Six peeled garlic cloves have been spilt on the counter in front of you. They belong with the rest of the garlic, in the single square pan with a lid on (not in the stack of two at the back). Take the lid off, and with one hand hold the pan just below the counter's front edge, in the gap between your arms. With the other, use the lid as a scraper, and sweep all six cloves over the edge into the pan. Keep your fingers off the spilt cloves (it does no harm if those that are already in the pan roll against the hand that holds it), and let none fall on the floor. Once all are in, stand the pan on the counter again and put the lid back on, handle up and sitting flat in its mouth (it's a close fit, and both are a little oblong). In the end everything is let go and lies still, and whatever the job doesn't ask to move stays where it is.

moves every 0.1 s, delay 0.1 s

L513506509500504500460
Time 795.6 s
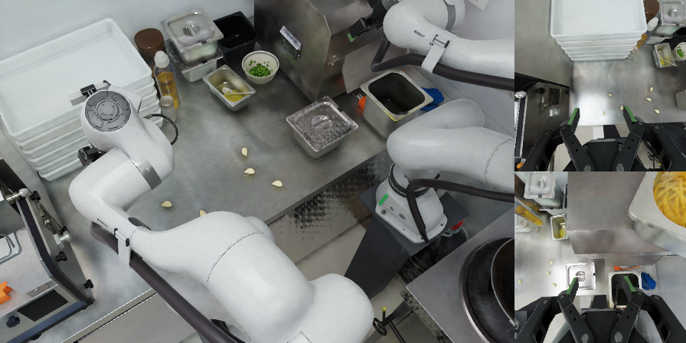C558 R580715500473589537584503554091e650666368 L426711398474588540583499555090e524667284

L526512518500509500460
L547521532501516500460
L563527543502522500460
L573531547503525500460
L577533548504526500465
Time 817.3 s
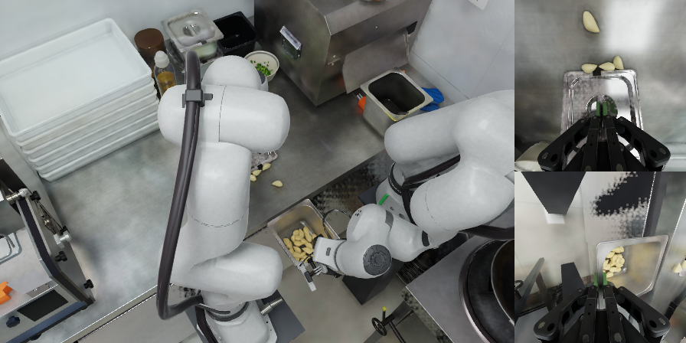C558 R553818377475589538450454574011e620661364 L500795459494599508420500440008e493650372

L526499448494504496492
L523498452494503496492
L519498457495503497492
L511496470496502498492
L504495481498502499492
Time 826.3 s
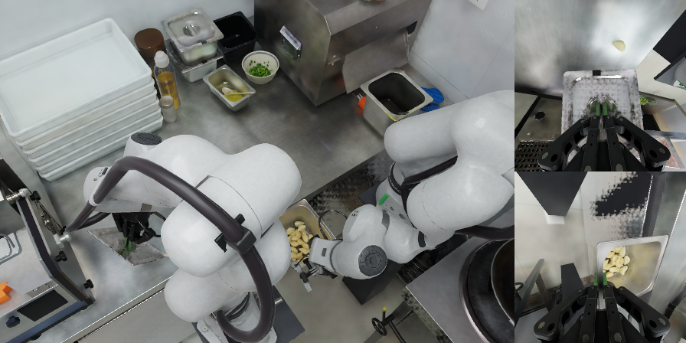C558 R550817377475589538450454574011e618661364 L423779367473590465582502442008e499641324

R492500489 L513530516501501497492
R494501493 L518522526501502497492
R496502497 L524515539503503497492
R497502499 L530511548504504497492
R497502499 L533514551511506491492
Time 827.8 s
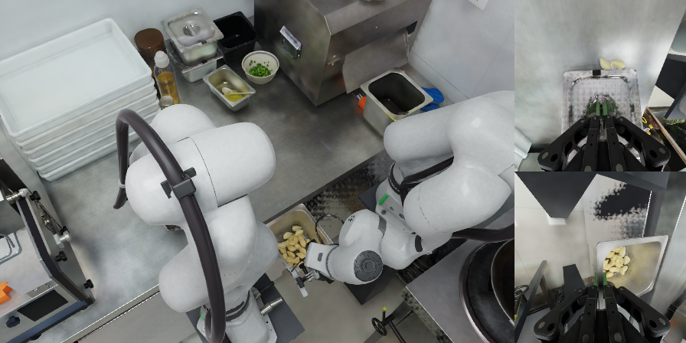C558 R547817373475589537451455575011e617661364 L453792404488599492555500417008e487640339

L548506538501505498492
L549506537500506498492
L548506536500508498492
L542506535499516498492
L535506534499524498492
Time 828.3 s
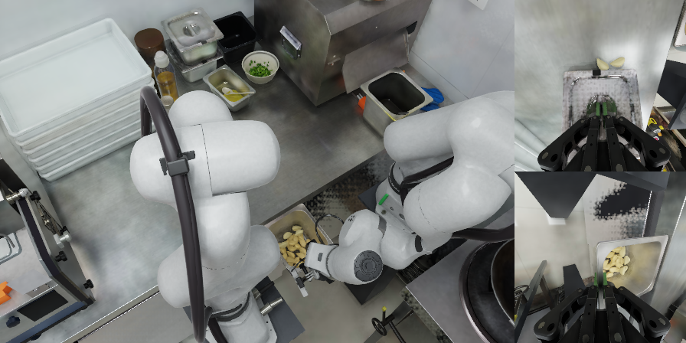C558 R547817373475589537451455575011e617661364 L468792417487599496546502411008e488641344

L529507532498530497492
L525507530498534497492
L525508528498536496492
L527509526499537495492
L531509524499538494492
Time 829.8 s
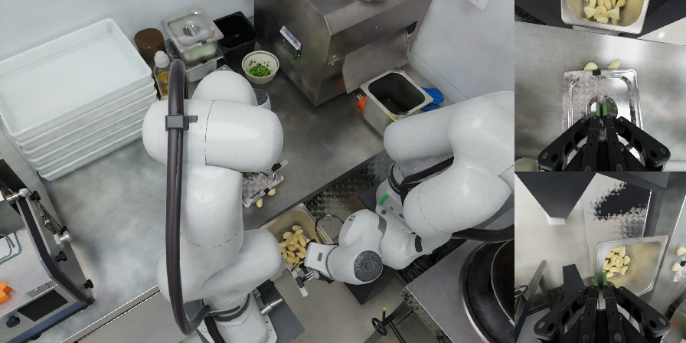C558 R547817373475589538451455575012e617661364 L504795435497600500424498435008e490644358

L514505496499509496492
L506504498499504497492
L503504499
L503504499
L503504499
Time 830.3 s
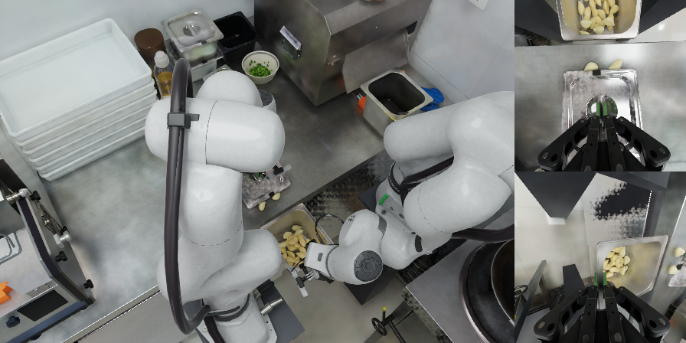C558 R547817373475589538451455574012e617661364 L509795433499600499417499444008e490644359

L503504499
L502503500
L502502501
L501500502
L501500503
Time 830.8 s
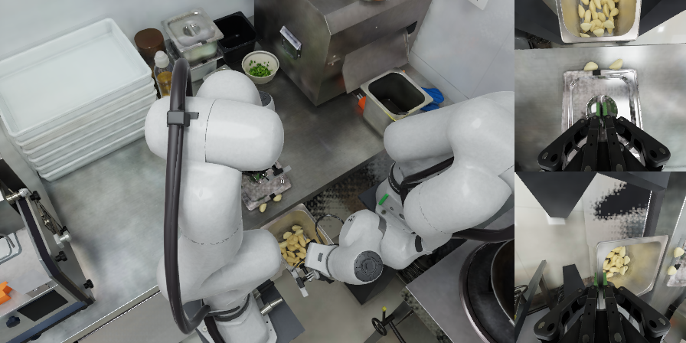C558 R547817373475589538451455574012e617661364 L509796433501600498417500444008e490645360

L501499503
L501499502
hold
hold
hold
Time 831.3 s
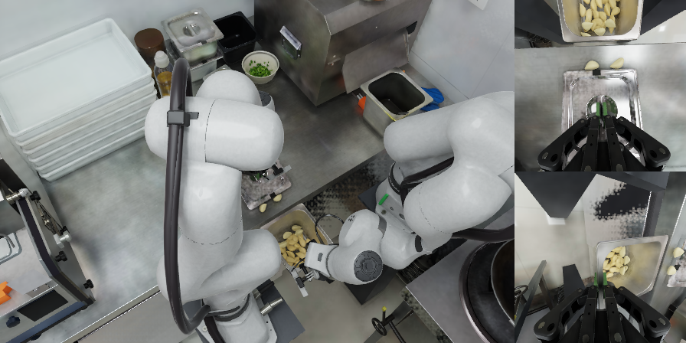C558 R547817373475589538451455574012e617661364 L509796433501600499417500444008e490645360

R497501502 L506500492
R492501504 L511500484
R492501504 L515500476
R493501503 L515500471
R495502501 L513498468
R496502500 L511496467
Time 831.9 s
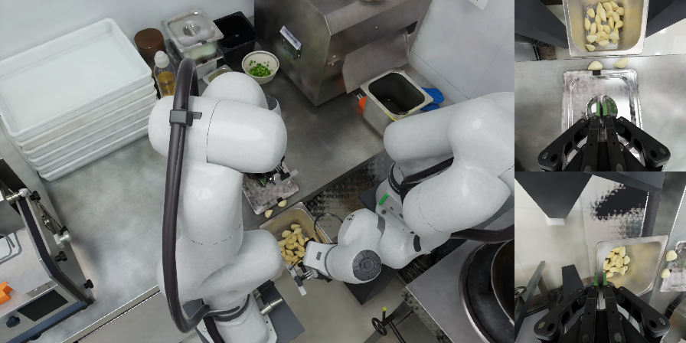C558 R546817374475589538451454574012e617662363 L515798429503600497417501445008e492644359

R496502500 L509495467502499503492
R496502500 L509494467502499503492
R497502500 L503494475502498503492
R498502499 L498493483502498503492
R499501500 L493494491503498503492
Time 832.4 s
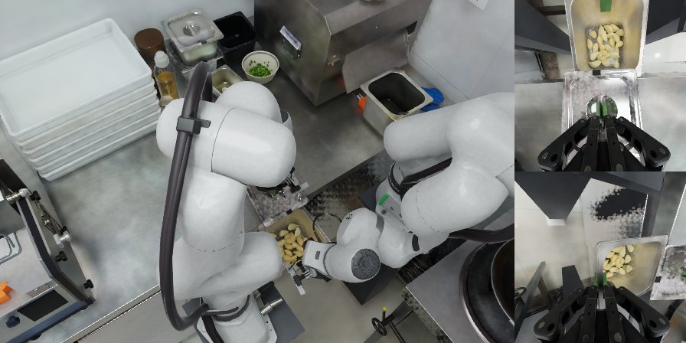C558 R545817374475589537451455575012e616662363 L522798419504600497416501446008e495643354

L492494494502498503492
L489486500502498503492
L486477506502498502492
L479465518
L472456527499499502492
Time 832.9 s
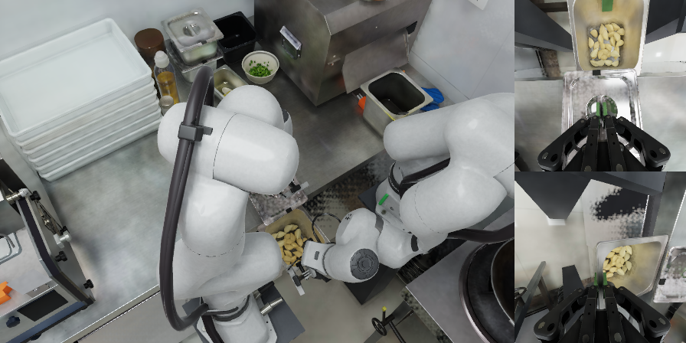C558 R545817374475589537451455575011e615662363 L521796420503600499417502445008e496642351

L464453542497500501492
L459454553495501499492
L455459561494501498492
L453464565492501498492
L453469568491501497492
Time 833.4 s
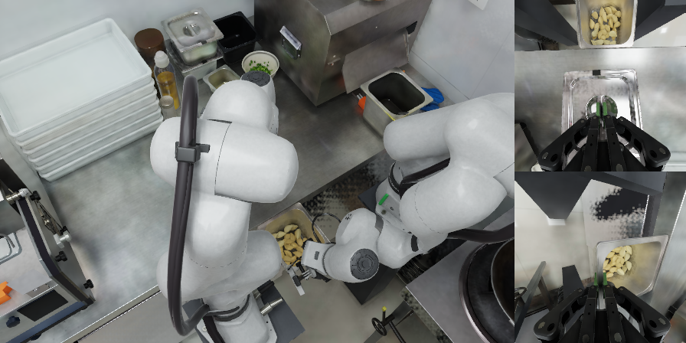C558 R545817374475589537451455575011e615662363 L510780435504600499418502443008e495641345

L454473570491501497492
L453475572491502496492
L452477572490502497492
L452477571490502497492
L452478571490501497492
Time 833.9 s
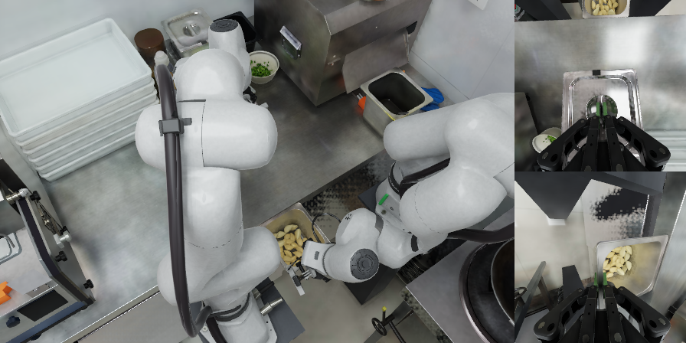C558 R545817374475589537451455575011e615662363 L494765461508599493418503444008e486645359

L459484559491501497492
L465490547493501498492
L475499529494501499492
L482503515495501501492
L486505506495501501492
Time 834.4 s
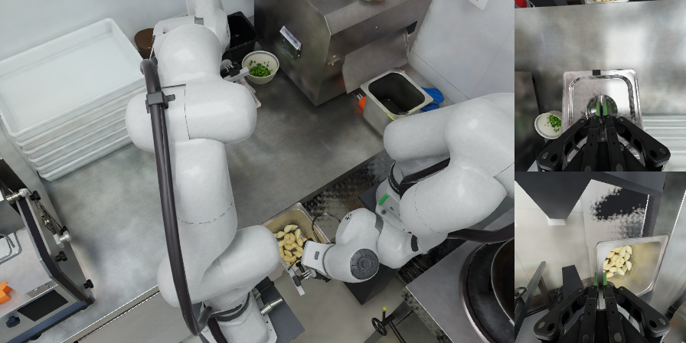C558 R545817374475589537451455575011e615662363 L484757479512599488418503443008e479651373

L487504501496501502492
L487504500496501502492
L487504499496501502492
L489504500497501502492
L491504500
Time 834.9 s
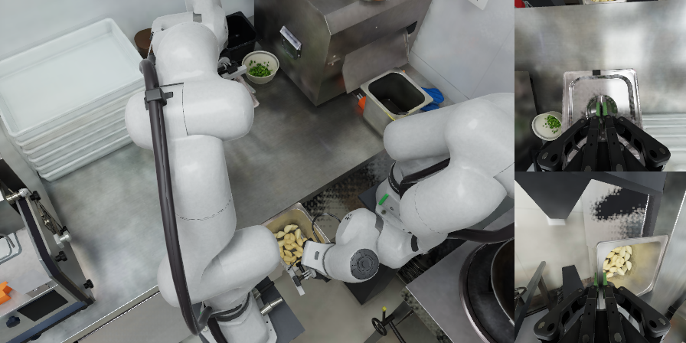C558 R545817374475589537451455574011e615662363 L483758480512598485417501444008e478653376

L495502500
L498501500
hold
hold
hold
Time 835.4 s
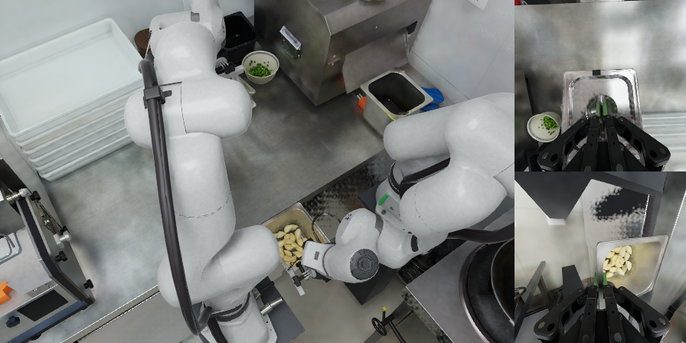C558 R545817374475589537451455574011e616661364 L481759481511598484417500444008e477654378

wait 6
R504486495
R508473489
R509452488
R511437485
R514432488496499499490
R518434494495499497490e530458584
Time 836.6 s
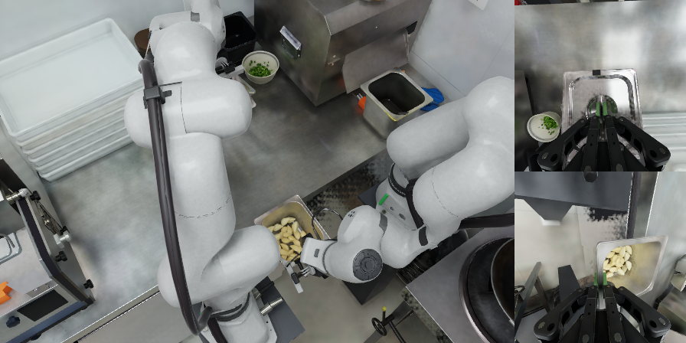C558 R542806374473587541452450572011e623656370 L481759481511598484417500444008e477654378

R512447511495500496490e528470571
R503456526496499496490e530482556
R488468545496499498490e522489539
R477478558496499499490e512494524 Le494499497
R469486566496499500490 Le493500498
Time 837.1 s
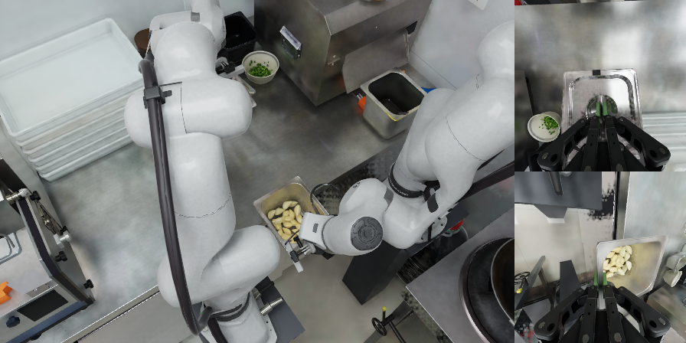C558 R542786381478590538450456575011e630645393 L481759481511598484417500445008e477654378

R464491567496499502490
R461492567497498503490 L498501499
R459493567497498504490 L498502499
R460495563497497504490
R461498558496497503490
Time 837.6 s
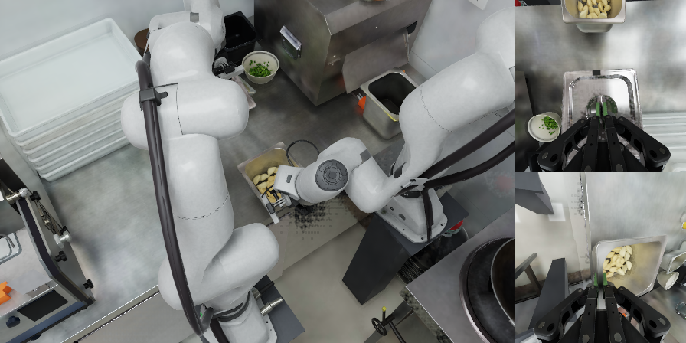C558 R529782410481592535450460577011e625643397 L481759480511598484417500445008e476654377

R469507539496498503490
R474513520496498503490
R480517501496498503490
R484518488496498504490
R486515482497499505490
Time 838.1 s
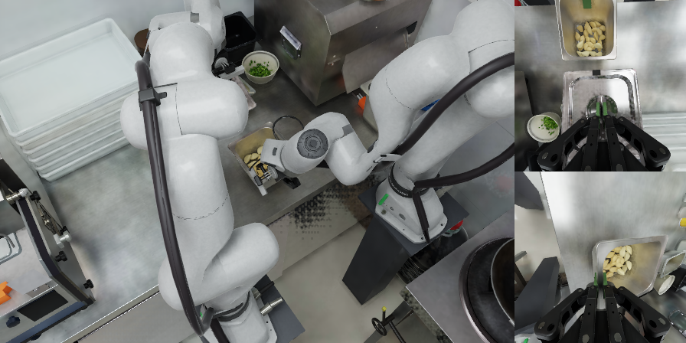C558 R523786429483592535448462576011e612642401 L481759480511598484417500444008e475654377

R487512481497500505490 Le493502500
R487507481497500506490e485500511 Le493502500
R487502482496500506490e490500509
R489502482496500505490
R491501482496500505490
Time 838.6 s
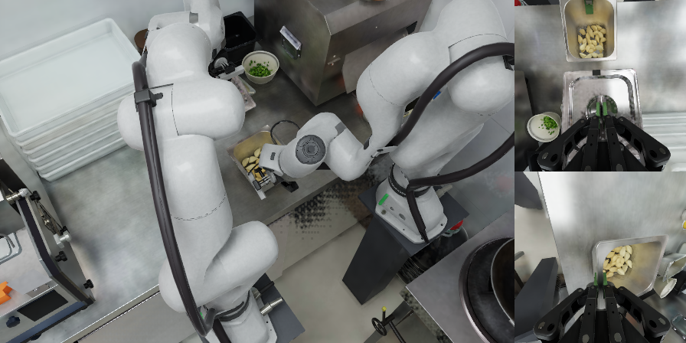C558 R522789428482592535447461575011e605642403 L481759480511598484417500444008e474654377

R492501482496501505531 L509505491498500498492
R493501482496501504531 L516508480496500497492
R496491481496501504530 L527515464493500495492
R502483483497501503521 L535520450490499493492
R509470480498501501512 L539522442489499492492
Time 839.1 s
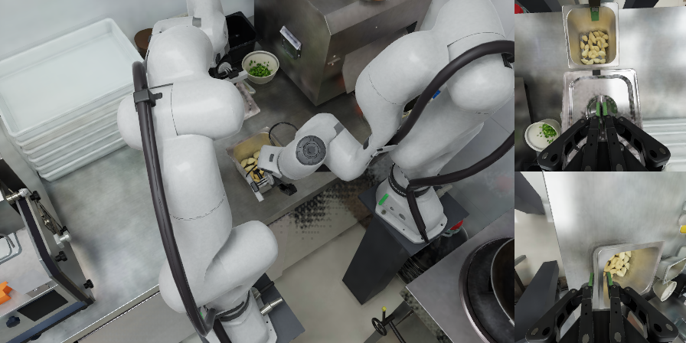C558 R519788425479592532448462576034e607642404 L485763475513597479416500445008e474654377

R515458481 L538521438488499492492
R519448473503501501500 L536519439489499493492
R520441464504500502500 L533517441490499493492
R521439455504500503500 L526512452493499494492
R521439450503500503500 L519507463495499496492
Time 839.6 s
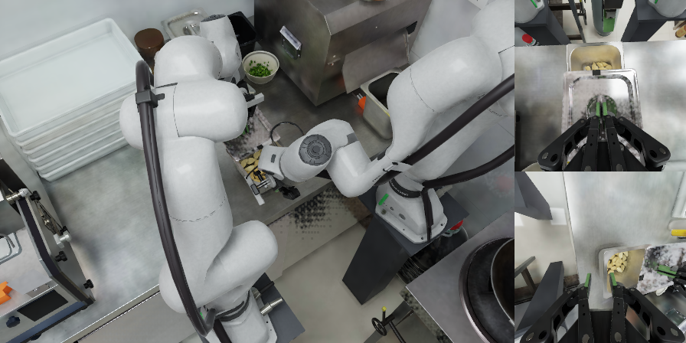C558 R520773413478592532449461577042e625643400 L500774456522591464416499445008e475653375

R518451459 L509501478498499497492e500493488
R515463468501501500500 L504497488e499494489
R513480484 L501494495
R511493493498503498500 L499495497
R510501497497503497500 L500496498
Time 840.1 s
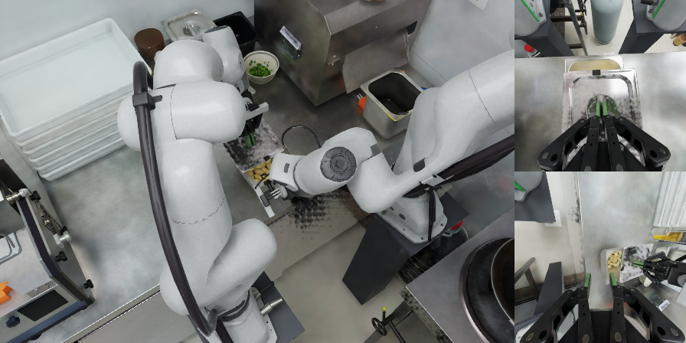C558 R523757400473589536449455573042e644647399 L503776449525588460417499445008e475652374

R510504497497503497500 L501496498
R510504498497503497500 L501496498
R510504497497503497500 L501496498
R508503497498502498500 L500497498
R505501498 L499498499
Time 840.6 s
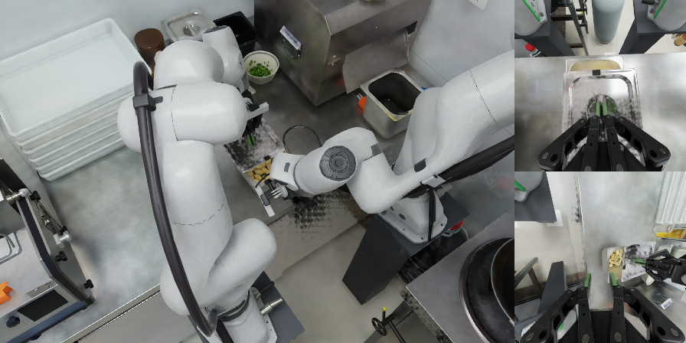C558 R524757400476590536450457575042e645647399 L504775449525589462417499444008e475652373

R503500499
hold
hold
hold
hold
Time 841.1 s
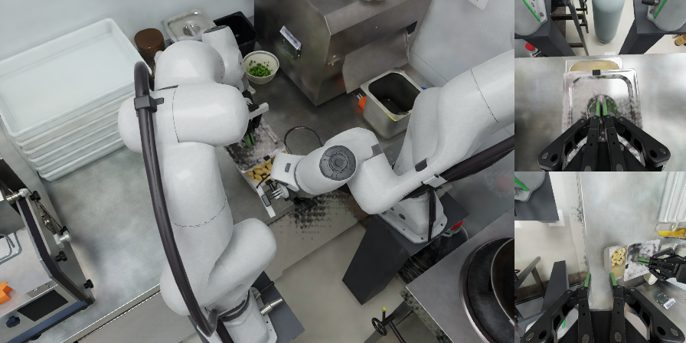C558 R525757399477591535451458576042e645647400 L503774448525589462417500444008e476651372

hold
hold
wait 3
L510505495501500501492
L519509488
L526512482502500502492
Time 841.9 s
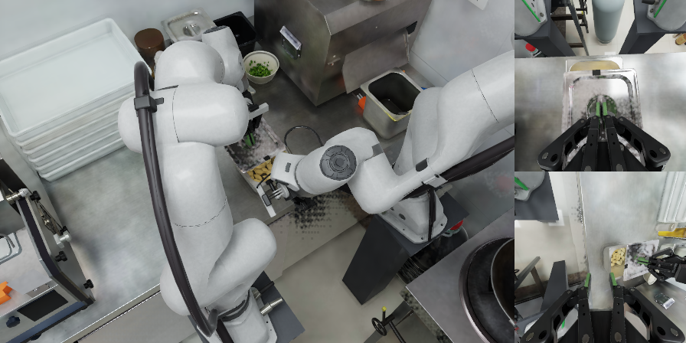C558 R526757399477591535450458576042e645647400 L504775448526589462417500444008e476651372

L528512479502500503492
L521510481502500503492
L513508485502499504492
L507507489500498503492
L504508492498498501492
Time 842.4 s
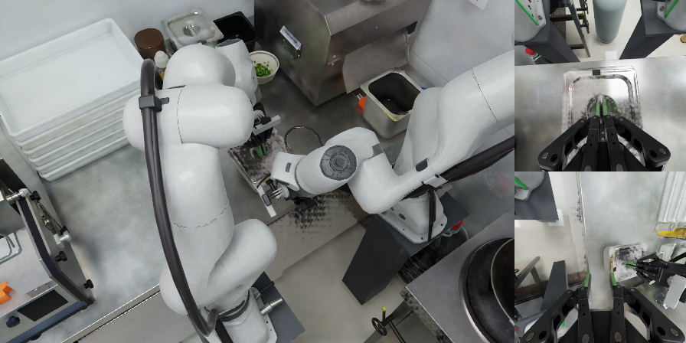C558 R526757399477591535450458576042e646647400 L512780443526590464416502446008e478650371

L504507494495498499492
L504508496493498497492
L503509497491498496492
L503508499490499495492e478518523
L503504501491499496492e481516520
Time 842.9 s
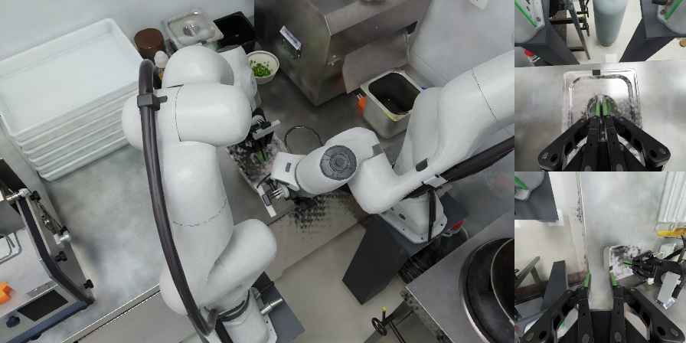C558 R526757399477591535450458576042e646647400 L513784440528588460417501445008e477651373

L502501502493500498492
L502501502495500499492
L501501501496501500492
L501501501497501501492
L501501501497501501492
